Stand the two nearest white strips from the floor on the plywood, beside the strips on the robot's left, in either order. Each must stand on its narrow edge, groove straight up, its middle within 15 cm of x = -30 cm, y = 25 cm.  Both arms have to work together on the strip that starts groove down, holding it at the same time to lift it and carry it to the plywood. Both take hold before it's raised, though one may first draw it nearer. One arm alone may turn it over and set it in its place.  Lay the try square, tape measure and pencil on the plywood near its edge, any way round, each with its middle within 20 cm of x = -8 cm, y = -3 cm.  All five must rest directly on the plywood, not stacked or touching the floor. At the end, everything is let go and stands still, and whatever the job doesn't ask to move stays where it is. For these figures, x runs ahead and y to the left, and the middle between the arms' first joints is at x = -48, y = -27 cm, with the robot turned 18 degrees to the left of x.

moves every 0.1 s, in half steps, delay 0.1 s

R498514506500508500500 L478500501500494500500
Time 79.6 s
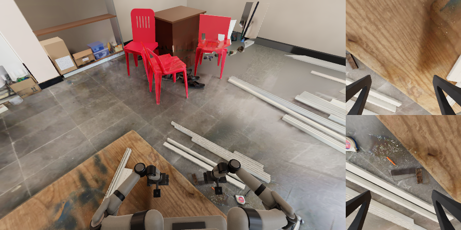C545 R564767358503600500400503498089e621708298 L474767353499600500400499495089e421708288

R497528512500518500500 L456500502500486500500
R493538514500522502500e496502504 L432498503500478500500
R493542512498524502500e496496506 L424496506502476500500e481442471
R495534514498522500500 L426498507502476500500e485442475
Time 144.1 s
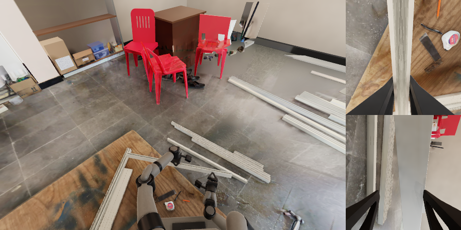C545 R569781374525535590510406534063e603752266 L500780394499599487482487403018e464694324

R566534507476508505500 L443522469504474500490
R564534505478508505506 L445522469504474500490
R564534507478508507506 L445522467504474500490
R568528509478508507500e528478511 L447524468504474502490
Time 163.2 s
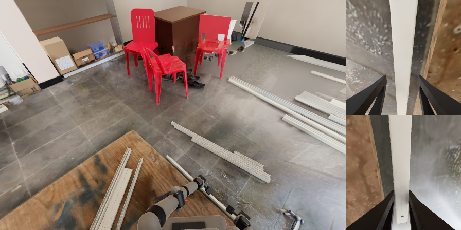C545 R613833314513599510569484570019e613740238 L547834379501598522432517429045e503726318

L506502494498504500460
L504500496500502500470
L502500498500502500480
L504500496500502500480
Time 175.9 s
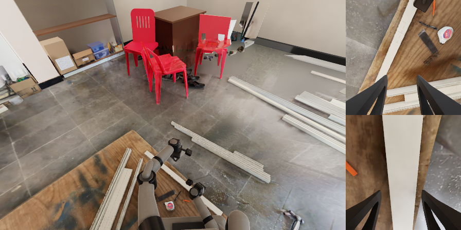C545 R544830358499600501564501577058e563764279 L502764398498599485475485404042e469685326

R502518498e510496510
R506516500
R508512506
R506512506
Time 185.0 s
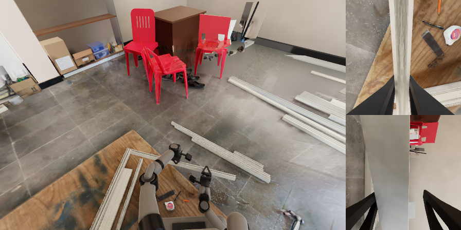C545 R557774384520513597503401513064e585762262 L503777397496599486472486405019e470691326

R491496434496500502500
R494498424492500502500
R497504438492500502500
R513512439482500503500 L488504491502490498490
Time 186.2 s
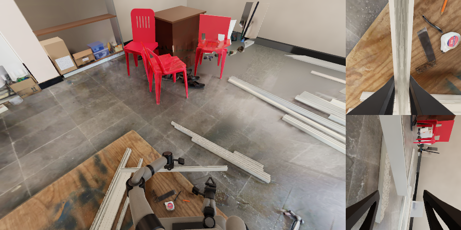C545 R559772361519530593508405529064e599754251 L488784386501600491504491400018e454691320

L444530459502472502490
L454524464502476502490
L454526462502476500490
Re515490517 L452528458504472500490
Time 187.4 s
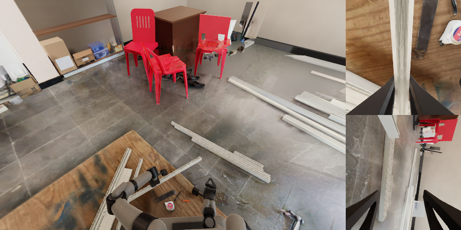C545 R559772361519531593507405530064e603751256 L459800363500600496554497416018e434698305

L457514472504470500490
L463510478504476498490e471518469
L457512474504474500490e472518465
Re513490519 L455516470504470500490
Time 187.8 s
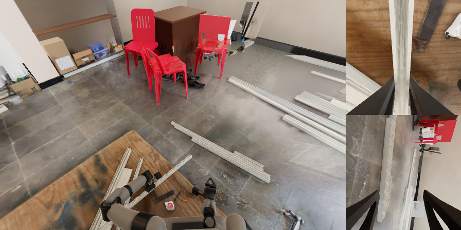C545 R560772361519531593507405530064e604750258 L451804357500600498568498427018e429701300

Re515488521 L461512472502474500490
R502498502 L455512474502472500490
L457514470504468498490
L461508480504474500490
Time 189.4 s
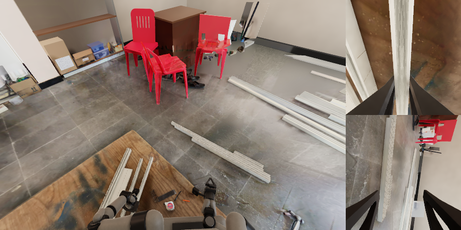C545 R559773361519531593507405530064e607748262 L424822328501600497598499480018e420706284

L493510520506496500490
L501508520506498498490
L501508520
L499508518
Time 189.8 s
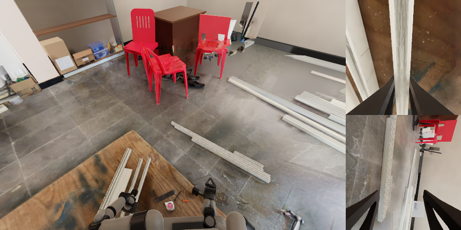C545 R559772361519531593507405530064e607748263 L422825328500600497598500482018e421708284

L495506518
L497506520
L499500522506496500490
L501496520506496500490
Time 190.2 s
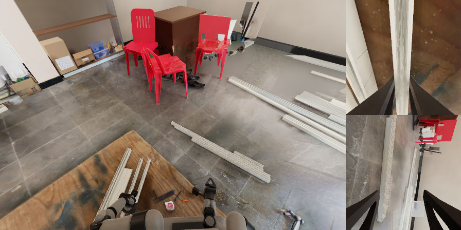C545 R560772361519531593507405530064e607748263 L421827328499600497598500482018e421709284

L501494520
L499492520
L499492520
L499492520
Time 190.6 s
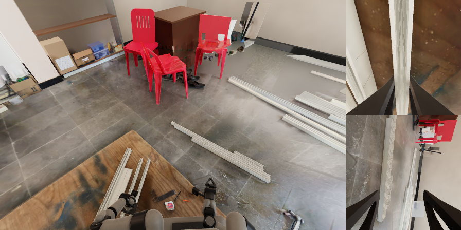C545 R559772361519531593507405530064e607748263 L422827328499600498598500483018e421710284

L499496514
L500496508
L502498506
L500498504
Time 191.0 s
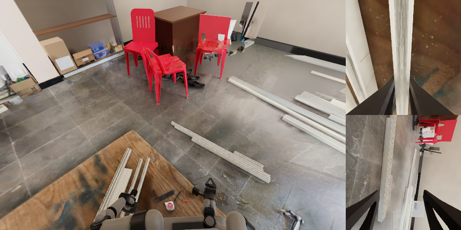C545 R559772361519531593507405530064e607748263 L421827330499600499599500483018e421710284

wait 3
L502504502
L502508500
L502512500
L500512498
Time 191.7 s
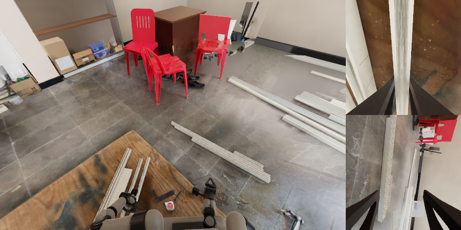C545 R559772361519531593507405530064e607748263 L422827331500600500599500484018e421710284

L498514496
L498514496
L498514498
L500512498
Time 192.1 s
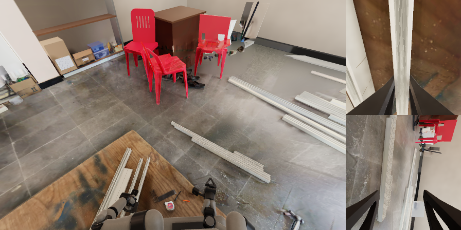C545 R559772361519531593507405530064e607748263 L422829330499600499599501484019e422712285

L500512500
L502516498
L500500500
L500500500500500500490
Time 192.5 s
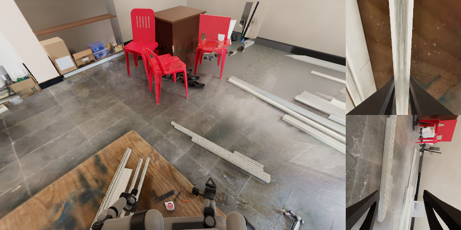C545 R559772361519531593507405530064e607748263 L422829332499600500599501484018e422712285

L502504498
L498502496
L500502496500500500532
L500502496500500500532
L500502496498500500527
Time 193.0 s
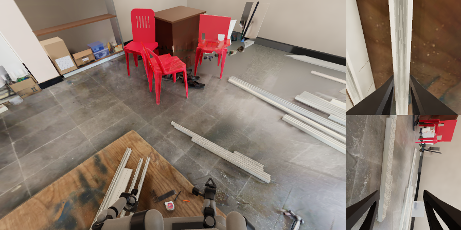C545 R559772361519531593507405530064e607748263 L422829332499600501599501484042e422712285

L500502494498500500507
L500502496
L500502496
L502502496
L500502496
L500502496
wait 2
L500484498
L500468498
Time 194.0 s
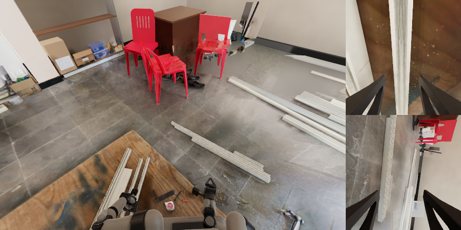C545 R559772361519531593507405530064e607748263 L422829332500600501599500485049e422711285

L500448500
L494440494
L495430488
L496422490
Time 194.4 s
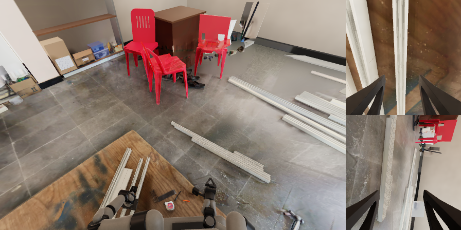C545 R559772361519531593507405530064e607748263 L423817334500600502599500485049e420703283

L494418492
L494422492
L496442490
L499460488
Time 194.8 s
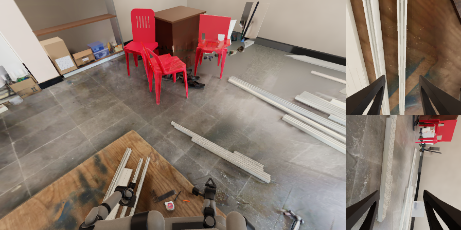C545 R559772361519531593507405530064e607748263 L422801335500600503599500485049e418693280

L501484486
L503498484
L503504486
L503504486
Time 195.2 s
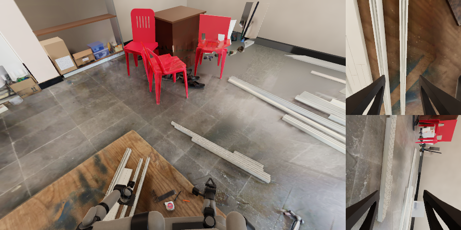C545 R559772361519531593507405530064e607748263 L422799334500600503599501485049e418690279

L503504486
L503504488
L502502492
L500502496
hold
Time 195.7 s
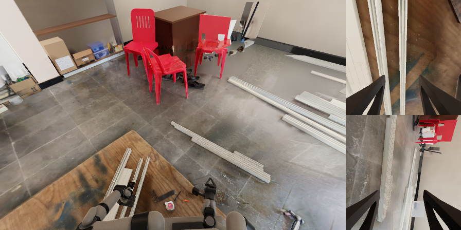C545 R559772361519531593507405530064e607748263 L422799333499600502599501485049e418690279

hold
hold
hold
hold
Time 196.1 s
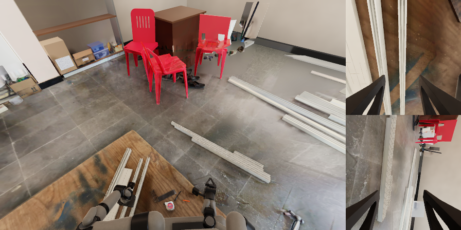C545 R559772361519531593507405530064e607748263 L422799333500600501599501485049e418690279

hold
hold
hold
hold
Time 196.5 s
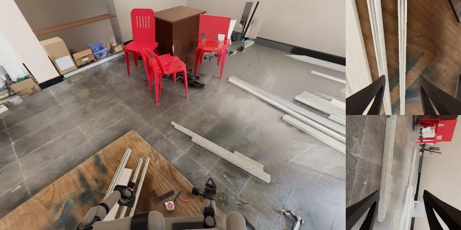C545 R559772361519531593507405530064e607748263 L422799333500600501599501485049e418690279

hold
hold
hold
hold
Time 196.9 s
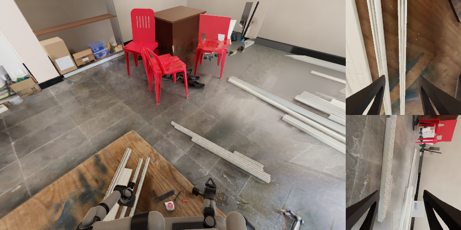C545 R559772361519531593507405530064e607748263 L422799333500600501599501485049e418690279

done
